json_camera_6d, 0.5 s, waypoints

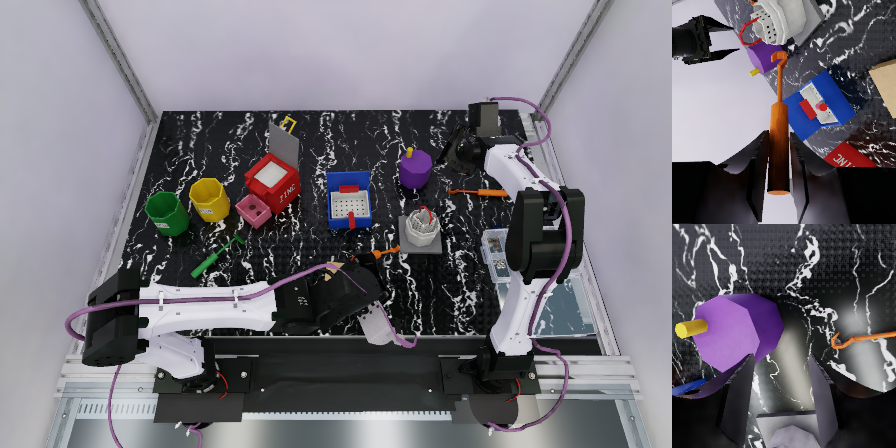R 282 -152 1072, -7 -16 98, 89 43 13, 40. L 65 76 837, 59 -19 79, -55 62 56, 16. Camera 952, -1 -51 -86
{"right": {"position": [0.282, -0.152, 1.072], "rotation": [0.446, -0.888, -0.115, 0.892, 0.432, 0.132], "gripper": 0.040}, "left": {"position": [0.065, 0.076, 0.837], "rotation": [0.594, 0.762, -0.259, -0.552, 0.620, 0.558], "gripper": 0.016}}

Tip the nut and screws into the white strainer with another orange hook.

{"right": {"position": [0.322, -0.157, 1.053], "rotation": [0.737, -0.666, -0.116, 0.662, 0.746, -0.075], "gripper": 0.040}, "left": {"position": [0.065, 0.076, 0.837], "rotation": [0.594, 0.761, -0.260, -0.552, 0.621, 0.557], "gripper": 0.000}}
